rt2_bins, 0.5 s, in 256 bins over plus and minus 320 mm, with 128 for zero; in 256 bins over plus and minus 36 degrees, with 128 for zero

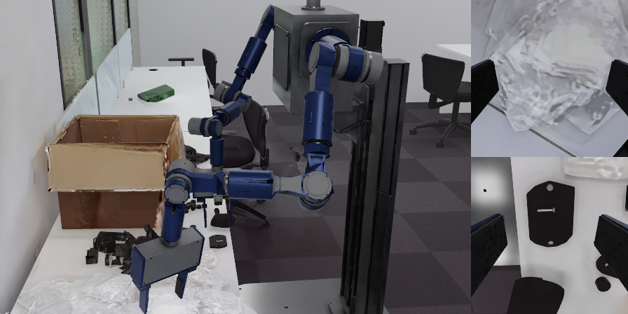R 341 27 70, 1 10 -99, 100 -3 0, 70. L 508 509 127, 15 -22 -96, -85 -53 -1, 86. Base. Camera 461 1603 867, -10 -93 -34, -99 11 0

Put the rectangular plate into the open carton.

0 129 129 117 125 131 130 44 128 128 128 128 128 128 0 128 128 128
